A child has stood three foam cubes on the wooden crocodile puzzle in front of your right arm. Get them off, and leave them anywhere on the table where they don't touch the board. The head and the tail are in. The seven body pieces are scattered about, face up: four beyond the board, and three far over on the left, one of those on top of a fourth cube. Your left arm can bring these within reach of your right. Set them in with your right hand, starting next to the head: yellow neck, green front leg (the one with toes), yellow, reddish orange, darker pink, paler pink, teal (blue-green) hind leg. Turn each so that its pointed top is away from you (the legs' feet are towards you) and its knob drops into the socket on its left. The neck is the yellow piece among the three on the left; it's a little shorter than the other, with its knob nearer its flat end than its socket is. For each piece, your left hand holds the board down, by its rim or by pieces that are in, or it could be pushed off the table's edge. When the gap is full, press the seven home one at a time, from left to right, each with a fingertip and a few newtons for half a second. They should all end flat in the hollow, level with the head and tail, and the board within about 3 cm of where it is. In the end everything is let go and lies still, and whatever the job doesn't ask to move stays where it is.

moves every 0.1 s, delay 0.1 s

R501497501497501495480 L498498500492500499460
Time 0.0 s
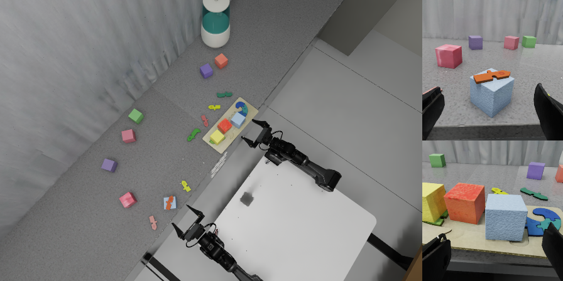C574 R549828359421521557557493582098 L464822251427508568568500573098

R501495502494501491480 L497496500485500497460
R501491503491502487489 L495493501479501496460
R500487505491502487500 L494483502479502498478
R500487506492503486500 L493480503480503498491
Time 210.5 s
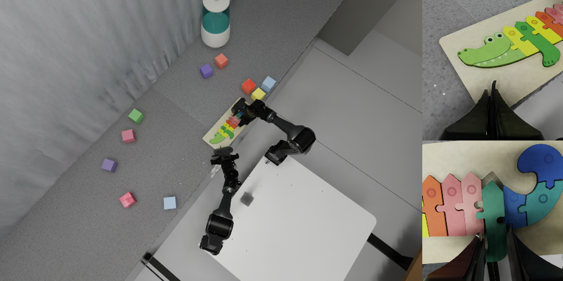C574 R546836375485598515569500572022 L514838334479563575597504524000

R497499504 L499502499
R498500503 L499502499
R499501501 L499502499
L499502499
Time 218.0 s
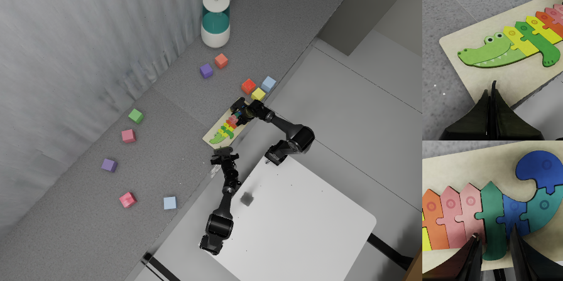C574 R545838376485597517574500567029 L514838334479563575597504524000

L499502499
L499502499
L499502499
L499502499
L499502499
L500502499
L499502499
L499502499
L499502499
L499502499
R500497500 L499502499
R500494500 L499502499
R499491498 L499502499
R497489497499499499500 L499502499
R485489490498498499471 L499502499
R474490483498496498471 L499502499
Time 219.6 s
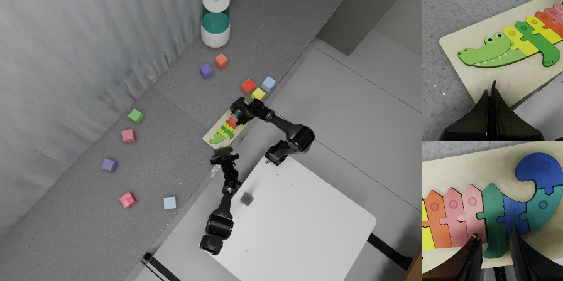C574 R543835375485597516574500568015 L514838334479563575597504524000

R476494484498497498485 L499502499
R474495482498497498500 L499502499
R472495481497497498500 L499502499
R467495479497496497500 L499502499
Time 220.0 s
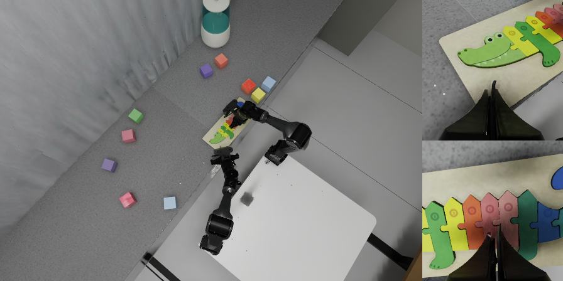C574 R533834369485598513571501570000 L514838334479563575597504524000

R468495479497497497500 L499502499
R471495480498497497500 L499502499
R477495483498497498500 L499502499
R482494487499498498500 L499502499
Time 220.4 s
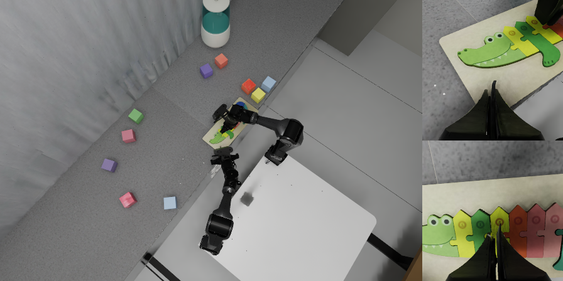C574 R522834363488599509568502573000 L514838334479563575597504524000

R487494490 L499502499
R493494493 L499502499
R496496495499499498500 L499502499
R497497496 L499502499
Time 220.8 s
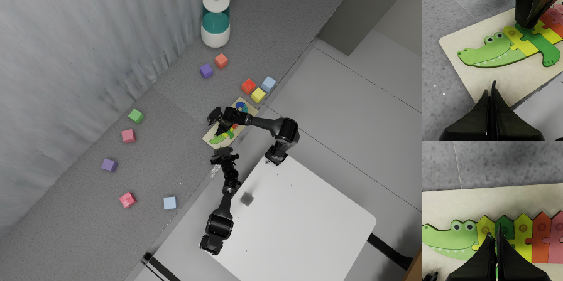C574 R517835360489599508567502574000 L514838334479563575597504524000

R497498496499498498500 L499502499
R497498495499498498500 L499502499
R497498494 L499502499
R496497494499499498500 L499502499
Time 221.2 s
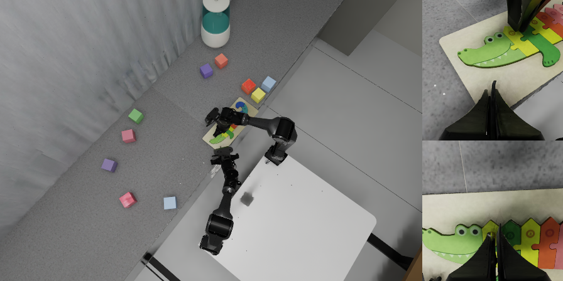C574 R515836360491599507566501575000 L514838334479563575597504524000

R497496494 L499502499
R500494496 L499502499
R503493497 L499502499
R503493498 L499502499
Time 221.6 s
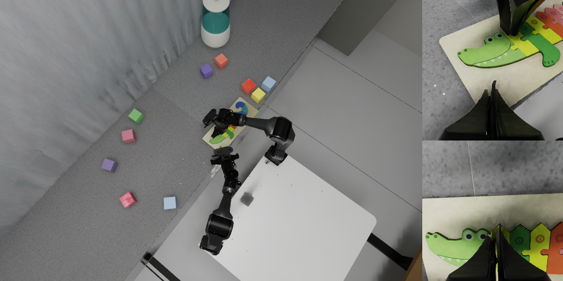C574 R513837359492599506566501575000 L514838334479563575597504524000

R503493498 L499502499
R503492498 L499502499
R503493499 L499502499
R502494499 L499502499
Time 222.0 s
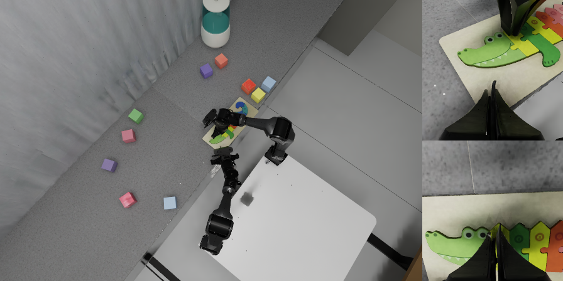C574 R514837358493600506566501575000 L514838334479563575597504524000

R501495499 L499502499
R500496500 L499502499
R500498500 L500502499
L499502499
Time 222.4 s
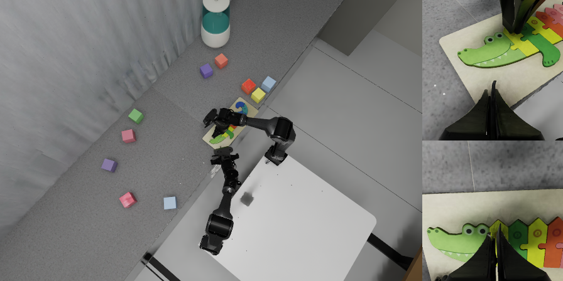C574 R514836358492600506566501575000 L514838334479563575597504524000

L499502499
L499502499
L499502499
R500503500 L499502499
R501506500500500499500 L499502499
R501506500 L499502499
R502509500 L499502499
R502512500499500498500 L499502499
R502511500 L499502499
R501510501 L499502499
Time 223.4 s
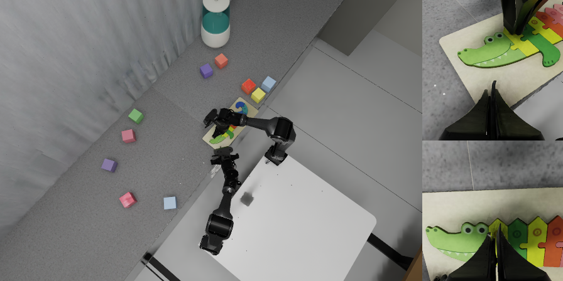C574 R514836358493600506566501575000 L514838334479563575597504524000

R500509501 L499502499
R500508501 L499502499
R500508501 L499502499
R500508501 L499502499
R501507501 L499502499
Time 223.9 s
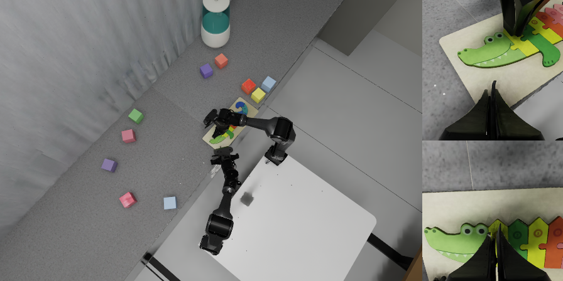C574 R514837358493600506566500575000 L514838334479563575597504524000

R501504501 L499502499
R501503501 L499502499
R501503500 L499502499
R500502500 L499502499
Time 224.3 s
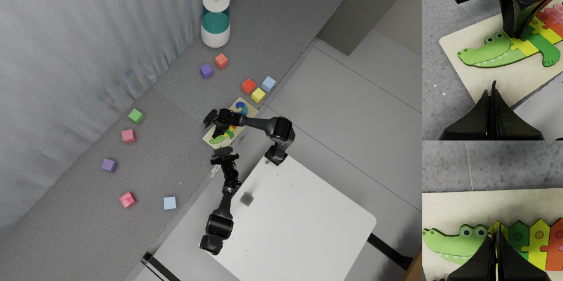C574 R514838358493600505566501575000 L514838334479563575597504524000

R500502500 L499502499
R500502500 L499502499
R501502501 L499502499
R500502501 L499502499
R501499501 L499502499
R501496501 L499502499
R504494505 L499502499
R507491509 L499502499
R507491509 L499502499
R508492510 L499502499
R507492508 L499502499
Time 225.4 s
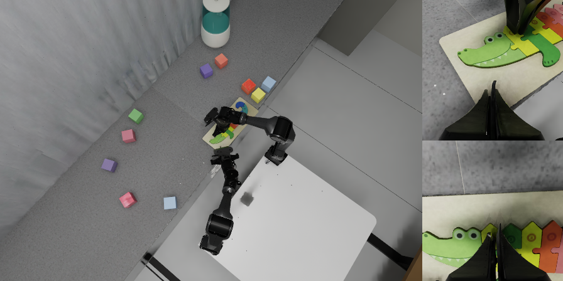C574 R515838361493600505566501575000 L514838334479563575597504524000

R507492507 L499502499
R505494504 L499502499
R504497502 L499502499
R504500501 L499502499
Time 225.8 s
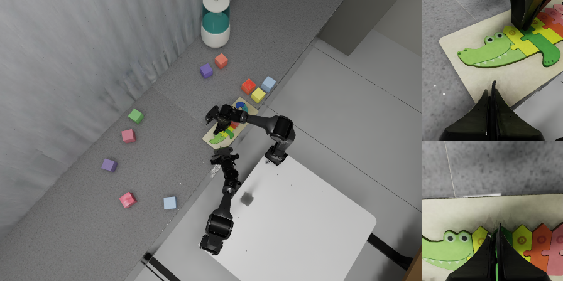C574 R516838363493600505566501575000 L514838334479563575597504524000

R505502500 L499502499
R504502500 L499502499
R504502500 L499502499
R504502500 L499502499
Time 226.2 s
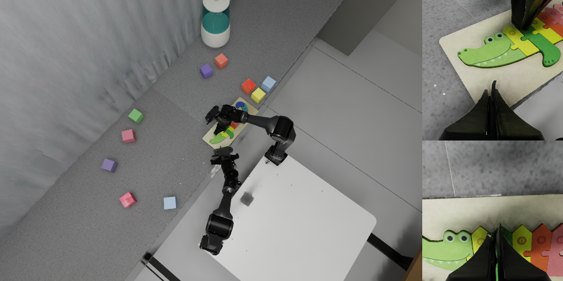C574 R517838363492600505566501575000 L514838334479563575597504524000

R504502500 L499502499
R504502500 L499502499
R504502500 L499502499
R504502500 L499502499
R504502500 L499502499
R504502500 L499502499
R504502500 L499502499
R504502500 L499502499
R504502500 L499502499
R504502500 L499502499
R505499500 L499502499
R505497500 L499502499
R509494504 L499502499
R513492508 L499502499
R512492508 L499502499
R512492507 L499502499
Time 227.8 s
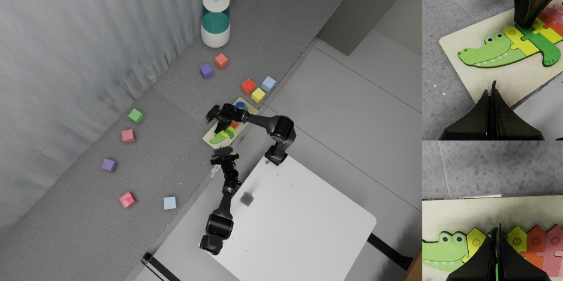C574 R518838365492600505566501575000 L514838334479563575597504524000

R511492506 L499502499
R511491505 L499502499
R510494503 L499502499
R508497501501499499500 L499502499
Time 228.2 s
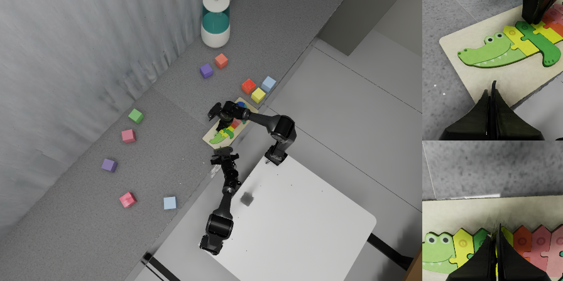C574 R520838367493600505566501575000 L514838334479563575597504524000

R505499500 L499502499
R504502499
R504502499 L499502499
R504501499 L499502499
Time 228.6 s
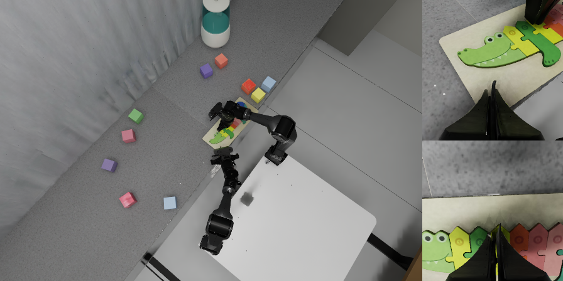C574 R521838367492600505566501575000 L514838334479563575597504524000

R504501499 L499502499
R504501499 L499502499
R504501499 L499502499
R504501499 L499502499
R504501499 L499502499
R504501499 L499502499
R504501499 L499502499
R504501499 L499502499
R504501499 L499502499
R504501499 L499502499
R504501499 L499502499
R505499499 L499502499
R505497499 L499502499
R508494503 L499502499
R512492507 L499502499
R511492506 L499502499
R511492507 L499502499
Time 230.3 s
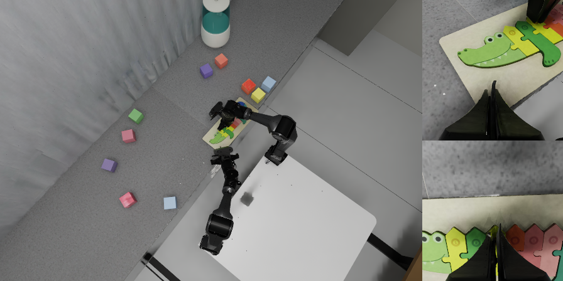C574 R522838369493600505566501575000 L514838334479563575597504524000

R511491506 L499502499
R511491506 L499502499
R509494504 L499502499
R507496502 L499502499
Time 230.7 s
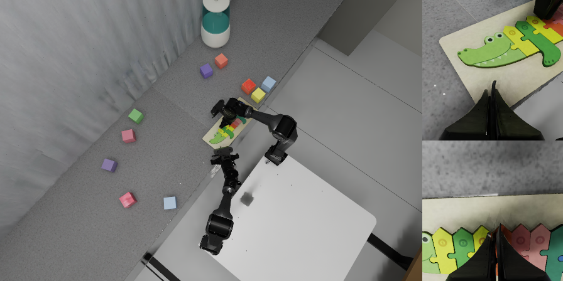C574 R524838372493600505566501575000 L514838334479563575597504524000

R505499500 L499502499
R504502499
R504501499 L500502499
R504501499 L499502499
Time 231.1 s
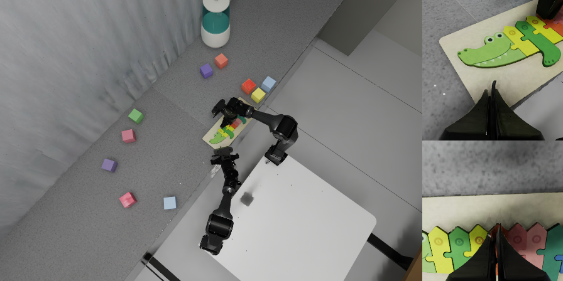C574 R525838372493600506566501575000 L514838334479563575597504524000

R504501499 L499502499
R504501499 L499502499
R504501499 L500502499
R504501499 L500502499
R504501499 L499502499
R504501499 L499502499
R504501499 L499502499
R504501499 L499502499
R504501499 L499502499
R504501499 L499502499
R504501499 L499502499
R504499499 L499502499
R504496499 L499502499
R507494503 L499502499
R510492506 L499502499
R510492506 L499502499
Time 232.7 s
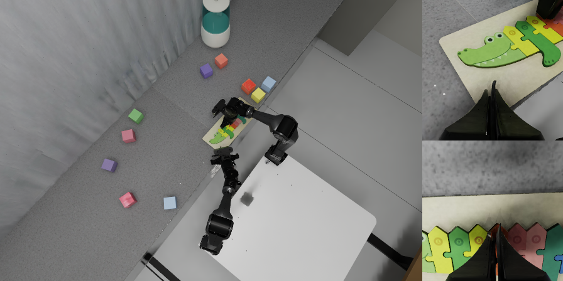C574 R526838373492600506566501575000 L514838334479563575597504524000

R509492506 L499502499
R508491505 L499502499
R508491505 L500502499
R507493503 L499502499
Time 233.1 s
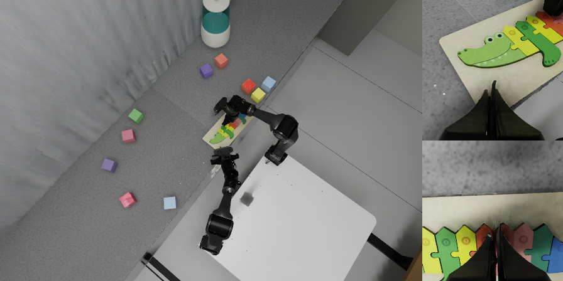C574 R528838375493600505566500575000 L514838334479563575597504524000

R505496502 L499502499
R503499500 L499502499
R503501499 L499502499
R503501498 L500502499
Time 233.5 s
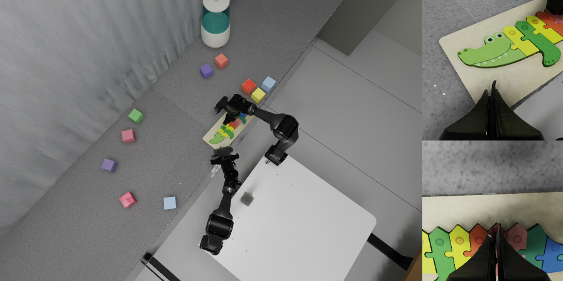C574 R529838376493600505566500575000 L514838334479563575597504524000

R503500498 L499502499
R503500498 L499502499
R503501498 L499502499
R503500498 L499502499
R503500498 L499502499
R503501498 L499502499
R503501498 L499502499
R503500498 L499502499
R503500498 L499502499
R503500498 L499502499
R503500498 L499502499
R503500498 L499502499
R503498498 L499502499
R504496499 L499502499
R507494502 L499502499
R510491506 L499502499
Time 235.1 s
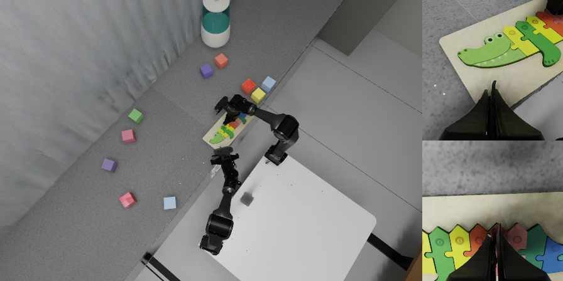C574 R529838376493600506566500576000 L514838334479563575597504524000

R509492505 L499502499
R508492505 L499502499
R507491505 L499502499
R507491506 L499502499
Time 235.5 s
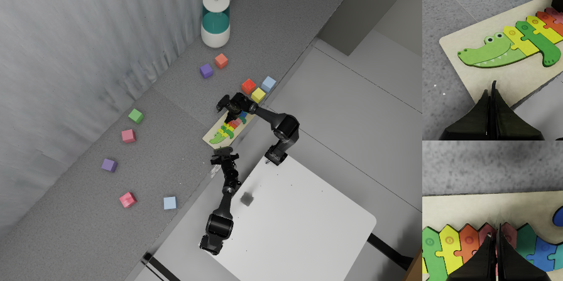C574 R531838378493600505566500575000 L514838334479563575597504524000

R505493504 L499502499
R503496502 L499502499
R502499501 L499502499
R502502500 L499502499
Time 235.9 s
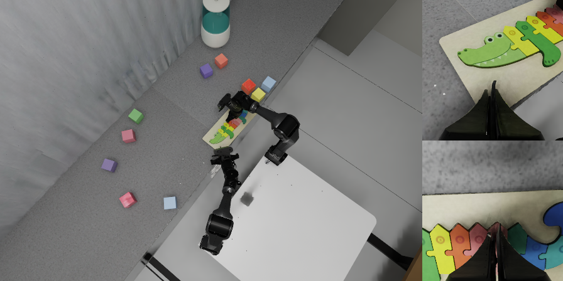C574 R533838380494600505566500575000 L514838334479563575597504524000

R501501499 L500502499
L499502499
L499502499
L499502499
L499502499
L499502499
L499502499
L499502499
L499502499
L499502499
L499502499
L499502499
L499502499
R502498499 L499502499
R502496499 L499502499
R505494503 L499502499
R508491507 L499502499
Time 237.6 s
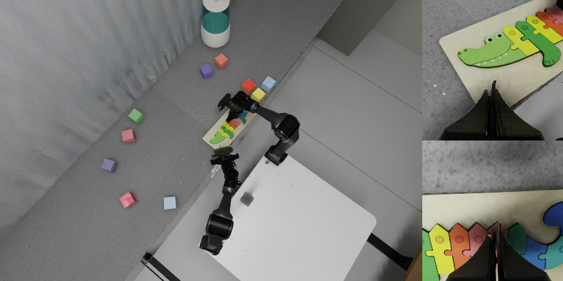C574 R533838380493600505566501576000 L514838334479563575597504524000

R507492506 L499502499
R507491506 L499502499
R506491507 L499502499
R506491507 L499502499
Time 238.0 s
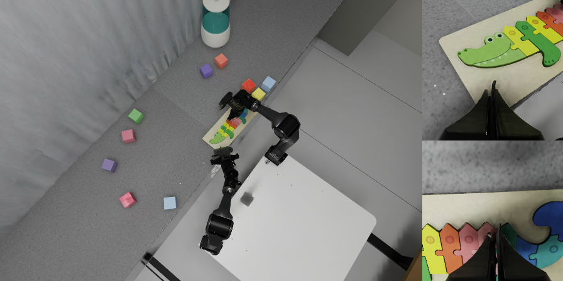C574 R535838382493600505566501575000 L514838334479563575597504524000

R504493505 L499502499
R502496503 L499502499
R501499502 L499502499
R500502501500500499500 L499502499
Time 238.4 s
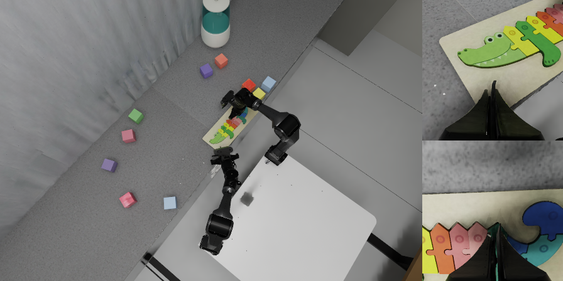C574 R537837384493600505566500575000 L514838334479563575597504524000

L499502499
L499502499
L499502499
L499502499
L499502499
L499502499
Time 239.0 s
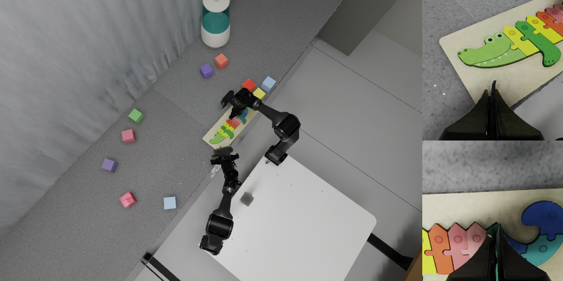C574 R537838384494600505566500575000 L514838334479563575597504524000

L499502499
L499502499
L499502499
L499502499
L499502499
L499502499
L499502499
R500496499500500500500 L499497499
R500491499501500501500 L499493499
R500486497502499502500 L499488498
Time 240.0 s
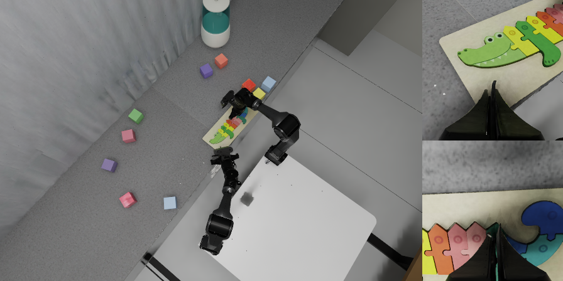C574 R537838384494600505566500575000 L513838334479563575597504524000

R500480495502499503500 L499483497
R500466482505499508540 L498469487501499500540
R500455470508500512540 L498456479502500500540
R500446457510500516540 L500441470504500499540
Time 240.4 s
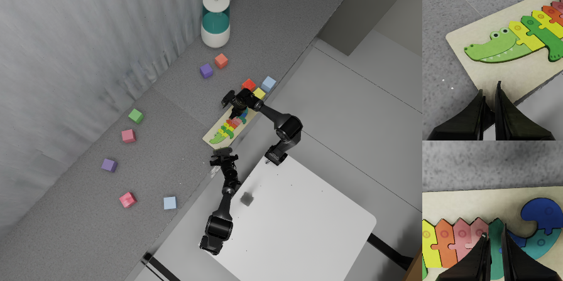C574 R537831381488599511565500576030 L511836329476566571596507526030

R500445450510500518540 L501433465504501499539
R500462464507500513526 L505449476504502498525
R500479482504501508511 L507467489504503498510
R501492496501501503500 L510481500504504498500
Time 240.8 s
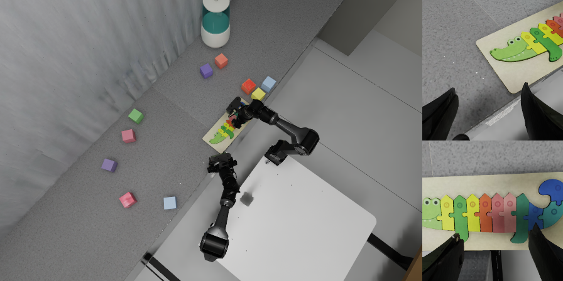C574 R536818368475595518565503576069 L508823320473566570596508528068

R500496500 L511484504505504498500
R500496501 L511484505505504498500
R499495501 L511484505506504498500
R499496501 L509485505505504498500
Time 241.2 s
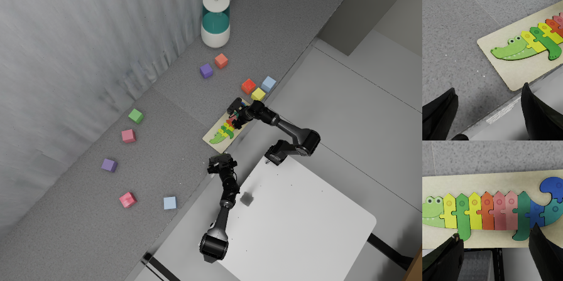C574 R537818368474595519566503575070 L509822319474566571596508528069

R499497501 L508488505504503498500
R499497501 L505492505503502499500
R499498501 L503495503
R499498501 L502498502
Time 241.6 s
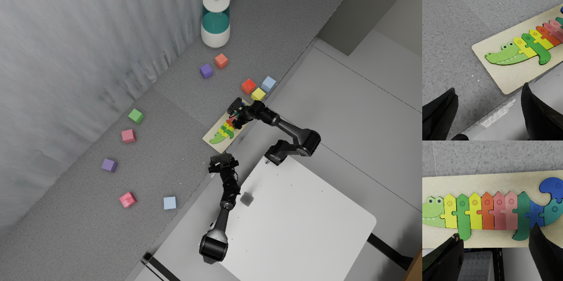C574 R537818368474595519566503575070 L510819320477564573597506526069

R499498501
R499498501
hold
hold
